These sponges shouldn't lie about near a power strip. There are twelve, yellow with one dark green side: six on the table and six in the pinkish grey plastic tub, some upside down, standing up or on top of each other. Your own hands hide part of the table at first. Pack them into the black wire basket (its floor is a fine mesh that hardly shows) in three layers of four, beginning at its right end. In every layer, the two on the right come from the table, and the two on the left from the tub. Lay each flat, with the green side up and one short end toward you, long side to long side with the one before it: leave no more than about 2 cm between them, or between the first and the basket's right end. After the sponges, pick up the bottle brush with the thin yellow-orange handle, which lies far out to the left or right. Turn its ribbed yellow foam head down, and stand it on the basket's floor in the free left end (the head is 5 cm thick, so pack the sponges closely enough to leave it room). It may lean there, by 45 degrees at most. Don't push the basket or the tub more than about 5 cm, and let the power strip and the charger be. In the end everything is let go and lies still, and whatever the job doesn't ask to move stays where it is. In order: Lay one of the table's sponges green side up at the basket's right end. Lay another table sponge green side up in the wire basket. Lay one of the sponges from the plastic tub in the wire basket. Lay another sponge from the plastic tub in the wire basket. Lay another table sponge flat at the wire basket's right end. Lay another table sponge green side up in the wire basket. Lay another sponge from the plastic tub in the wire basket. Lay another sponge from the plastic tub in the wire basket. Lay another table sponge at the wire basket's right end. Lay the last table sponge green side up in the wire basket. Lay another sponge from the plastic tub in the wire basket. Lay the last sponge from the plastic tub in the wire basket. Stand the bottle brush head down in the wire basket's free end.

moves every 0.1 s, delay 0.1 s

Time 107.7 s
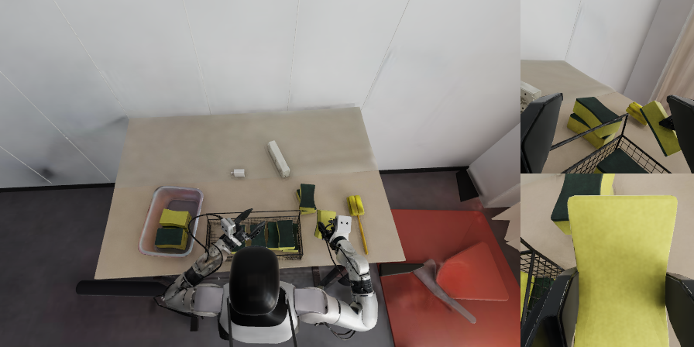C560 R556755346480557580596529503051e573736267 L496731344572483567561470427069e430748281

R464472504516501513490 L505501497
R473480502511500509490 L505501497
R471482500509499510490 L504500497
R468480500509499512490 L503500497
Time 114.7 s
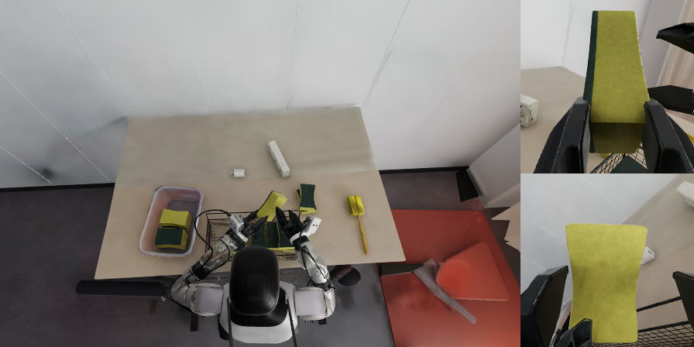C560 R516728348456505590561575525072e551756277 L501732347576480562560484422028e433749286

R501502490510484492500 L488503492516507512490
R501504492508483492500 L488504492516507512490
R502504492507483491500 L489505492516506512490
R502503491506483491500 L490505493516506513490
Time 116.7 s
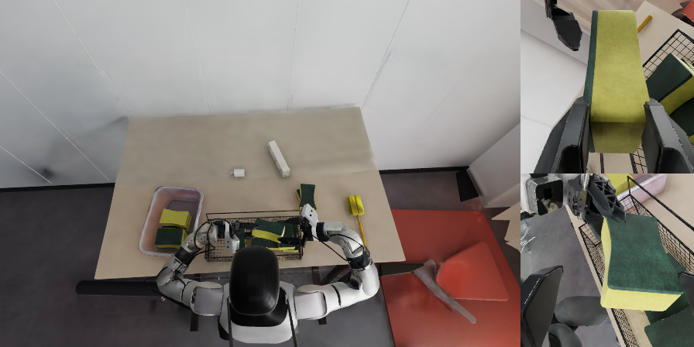C560 R515728329409539512529540587080e575724288 L498736331598518508489583446028e425737292

R504497504 L502497497508504505490
R504496504 L502496497508504505490
R504496504 L503495497508504505490e503500506
R503496503 L503496497508504505490e504500506
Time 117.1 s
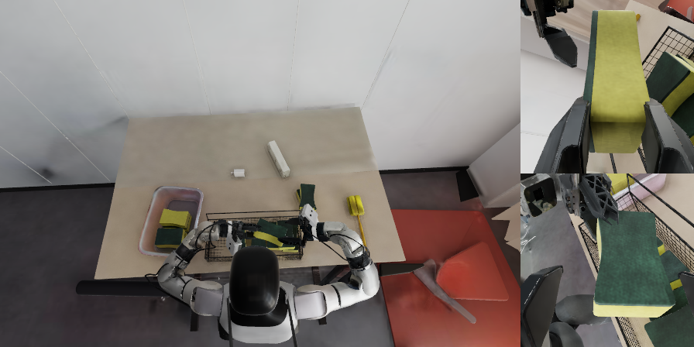C560 R515728329409539513529540587080e575724288 L499736330597525504479588457028e426736295

R502498502 L503494499509504504490
L502494500508503503490
L501496500504502501490
L499497500
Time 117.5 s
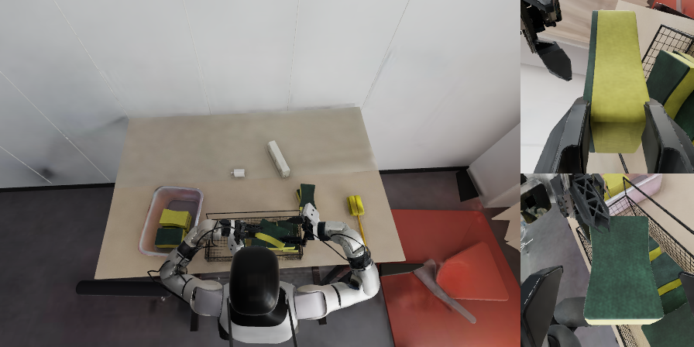C560 R516727329409538514530540586080e576724288 L501735329595530501472590467028e427735297

L499497500
L499497501
L499497501
L499497501
L499497501
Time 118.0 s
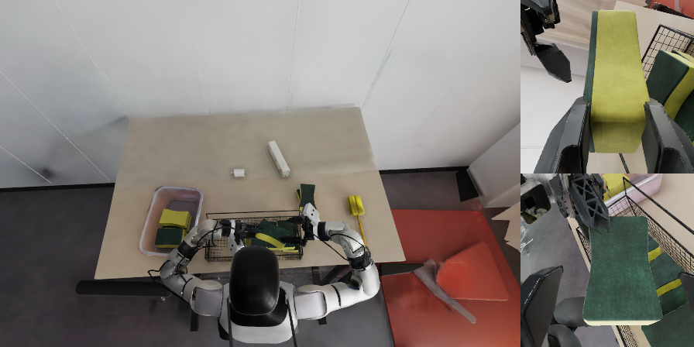C560 R516727329409538514530540586080e576724287 L501734329595530501471590468028e427735297

L499498501
L499499502
L499499502
hold
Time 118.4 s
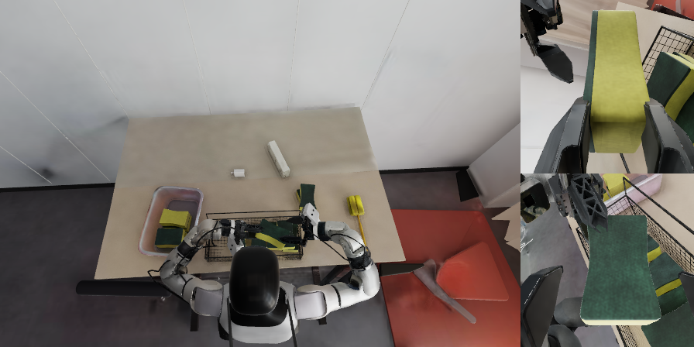C560 R516727329409538514530540586080e576724287 L501734329595530501472590467028e427735297

hold
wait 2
R499501501501501505500
R498502502502503509500
R490507501501501505500
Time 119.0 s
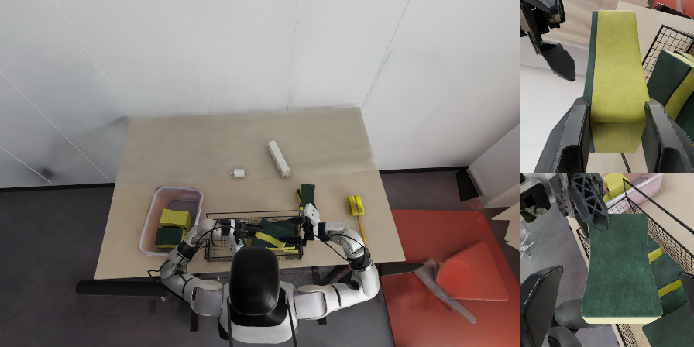C560 R516728330407534516530543585080e575726287 L501734329596530501472590467028e427735297

R483511499500499498500
R485511498498497496500
R485512496497497497500
R485511497498497497500
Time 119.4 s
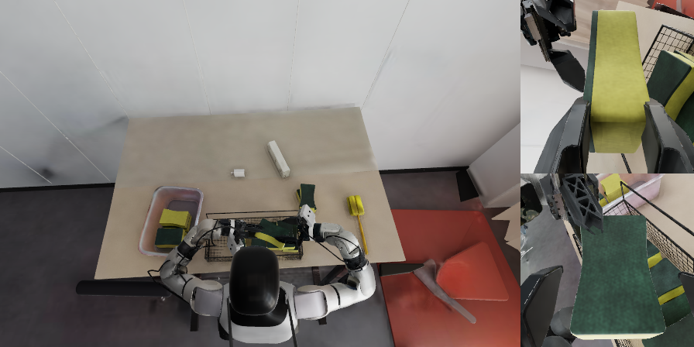C560 R512731331408536516531541585080e574729288 L501734329596530501472590467028e427735297

R484510496498497498500
R490507496498498498500
R491506496
R490504497
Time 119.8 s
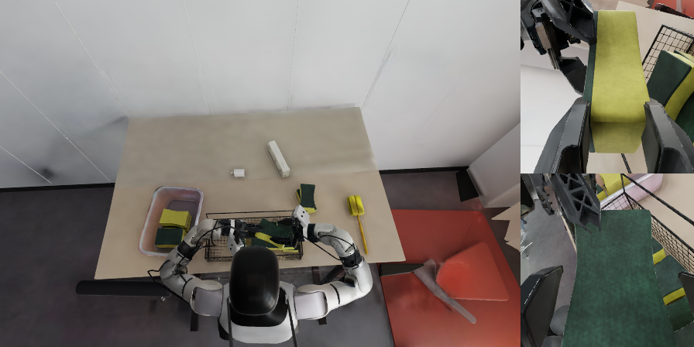C560 R508734331409539515532542585080e573730290 L501734329596530501472590467028e427735297

R489503498
R491502498
R491503497499497499500
R490503497
